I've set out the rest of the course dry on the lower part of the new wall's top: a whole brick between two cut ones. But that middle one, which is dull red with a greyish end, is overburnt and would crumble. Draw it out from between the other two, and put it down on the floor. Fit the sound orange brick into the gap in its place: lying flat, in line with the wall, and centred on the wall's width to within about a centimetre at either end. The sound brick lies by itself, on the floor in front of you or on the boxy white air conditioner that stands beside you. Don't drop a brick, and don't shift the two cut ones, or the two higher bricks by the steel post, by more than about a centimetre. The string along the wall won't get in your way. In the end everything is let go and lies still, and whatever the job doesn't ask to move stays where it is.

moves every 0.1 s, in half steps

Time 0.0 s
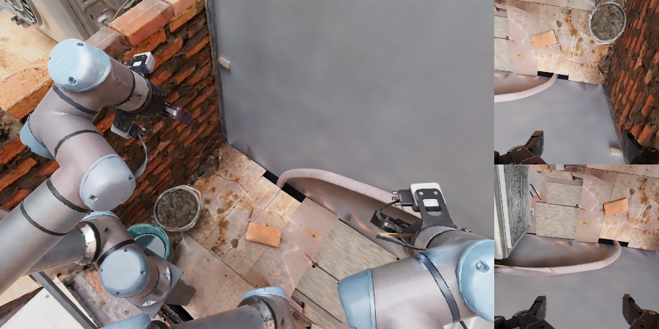C561 R580641290524588541414500551088 L454640368525588542413500550088

L492488522502500500493
L487478546502502498493
L474454589505504497479
L465436624507504494479
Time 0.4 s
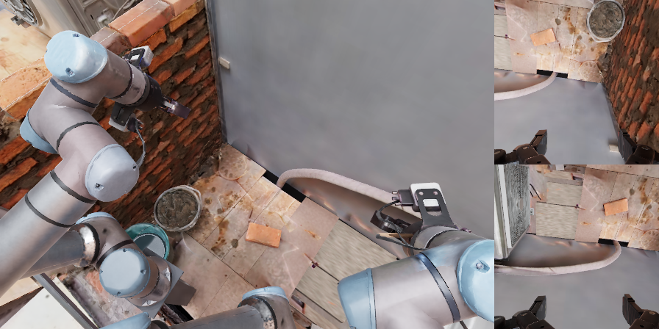C561 R580641290524588541414500551088 L452638373525587542414501551081

L453420657509506494471
L446410679511506494472
L440404692513508493470
L438402699513508493471
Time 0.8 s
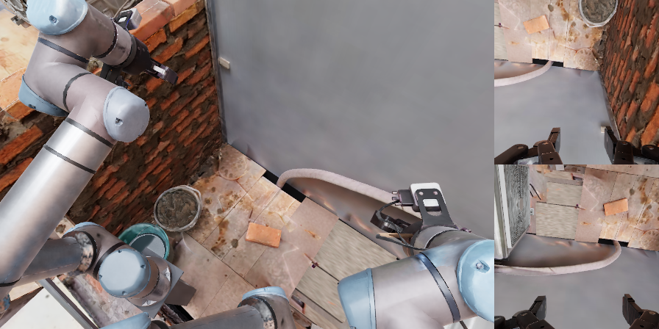C561 R580641290524588541414500551088 L447628393529585545415501553052

L430408703513508493472
L427416706511506494473
L417430708511506494477
L409444707511506494479
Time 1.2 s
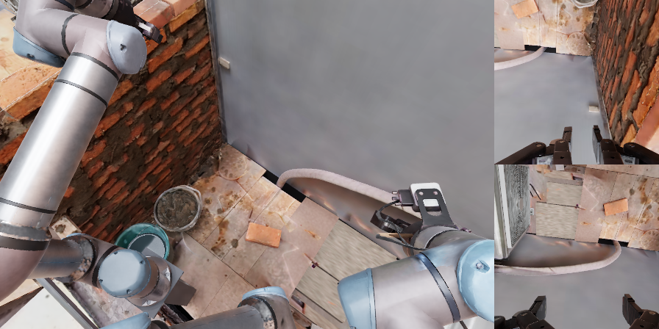C561 R580641290524588541414500551088 L440618414532582548417501555026

L399462707509506494484
L392476705509506494485
L385492702507504496489
L381504701507504496490
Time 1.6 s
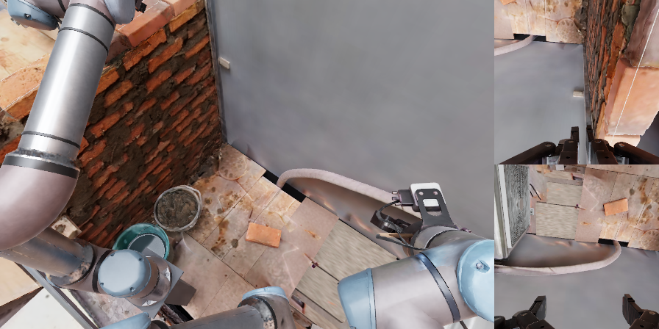C561 R580641290524588541414500551088 L427613442535579550418500557010

L381510693505504497491
L384514686505504497492
L400514656505504497495
L417512630504502497495
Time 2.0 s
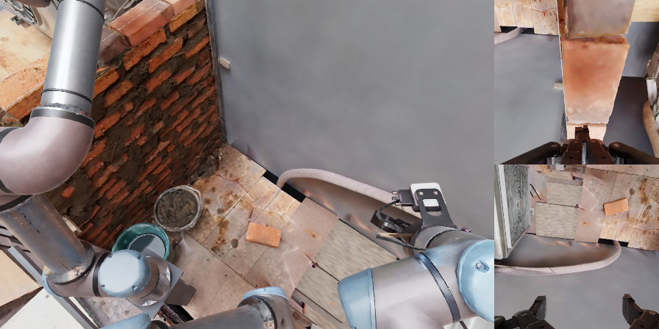C561 R580641290524588541414500551088 L413614464537577551419500559001

L443510588
L463508555
L480506529
L489504515
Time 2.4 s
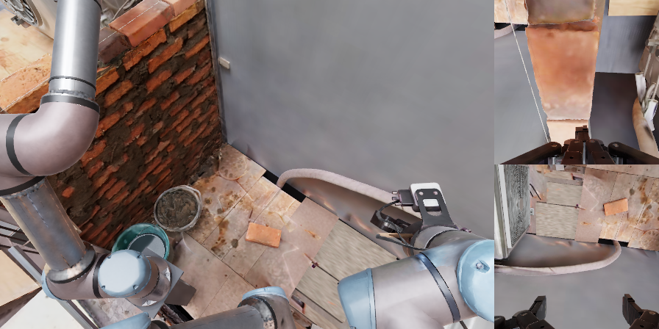C561 R580641290524588541414500551088 L408615472538577552419500559000

L495502507
L496502503
hold
hold
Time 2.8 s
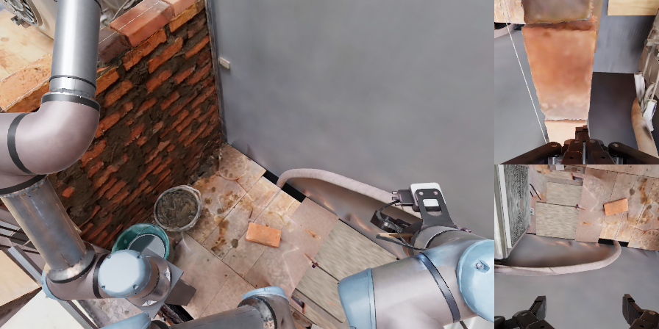C561 R580641290524588541414500551088 L407615473538577552419500559000

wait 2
L490516510
L477534519
L459566537
L443594551
L445610548
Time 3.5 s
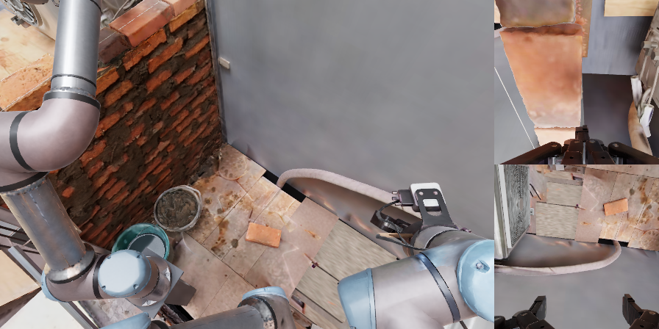C561 R580641290524588541414500551088 L403622477538577552419500559000

L452620543
L470610525
L490600510
L507574496
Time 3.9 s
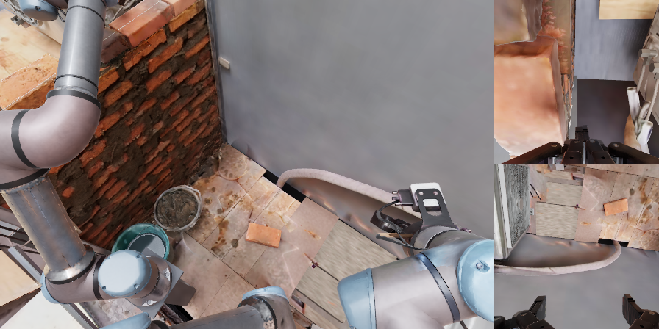C561 R580641290524588541414500551088 L399636480538577552419500559000

L521548485
L530522477
L535508474
L537502472
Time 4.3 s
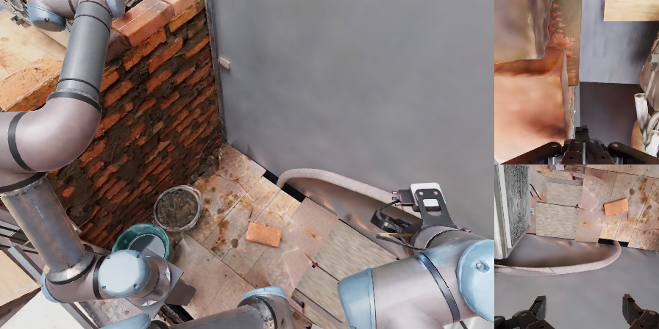C561 R580641290524588541414500551088 L401640479538577551419501559000

L539498471
L539496471
L539496473
L528496480
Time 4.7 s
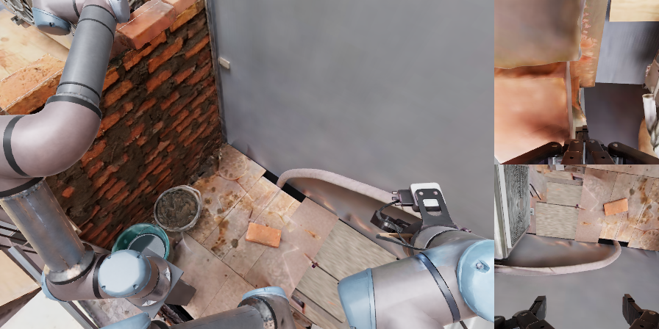C561 R580641290524588541414500551088 L406641475538577552419501559000

L519496486
L512496491
L507496494
L505496497
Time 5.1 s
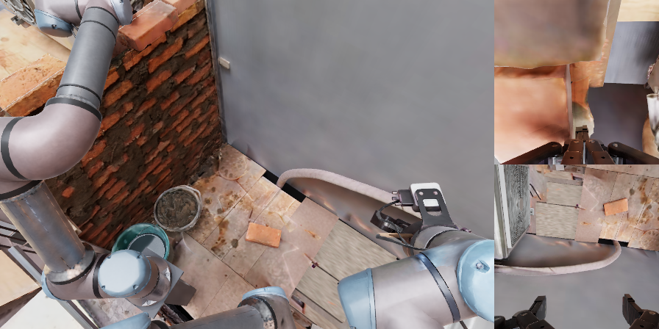C561 R580641290524588541414500551088 L408641474538577552419500559000

L502496500
hold
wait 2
L496474503
L495450503
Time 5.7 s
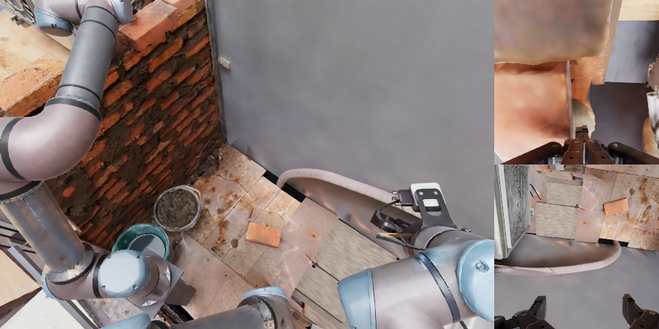C561 R580641290524588541414500551088 L408639474538576552419500559000

L509424486506498511514
L524406468513496524508
L555422433526494546524
L584434403538492564524
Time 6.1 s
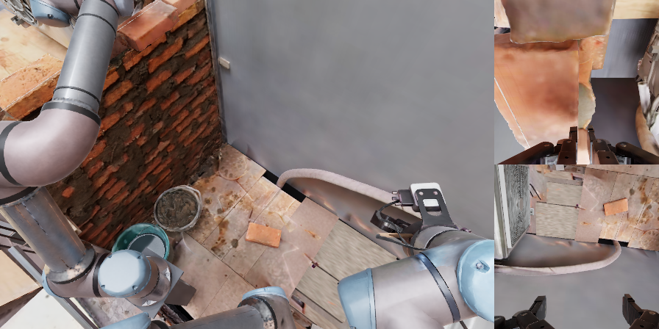C561 R580641290524588541414500551088 L411629470530577556419489558011

L603462378545490576528
L616476363551490585531
L614488362553490589533
L610496364556490590530
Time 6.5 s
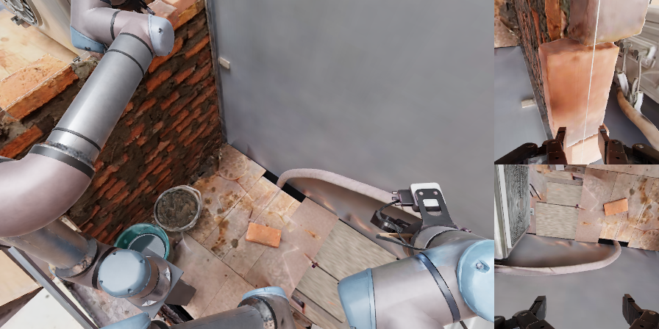C561 R580641290524588541414500551088 L425626456502570572427452549040

L587512390556490592527
L567526412556490592525
L538546447556490590518
L515562474553490589517
